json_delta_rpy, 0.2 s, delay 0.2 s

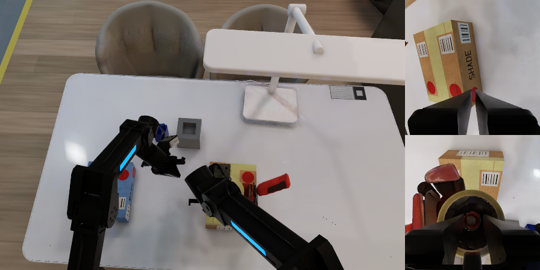R 338 -75 242, 33 -16 -93, 6 99 -15, 24. L 443 70 170, -16 -55 -82, 20 79 -58, 0. Camera 67 -26 1104, 49 2 -87, 3 -100 -1

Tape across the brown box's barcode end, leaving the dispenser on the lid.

{"right": {"position": {"x": -7.8, "y": 12.9, "z": -1.4}, "rotation": {"roll": 13.1, "pitch": -8.3, "yaw": -1.9}, "grip": 0.00}}
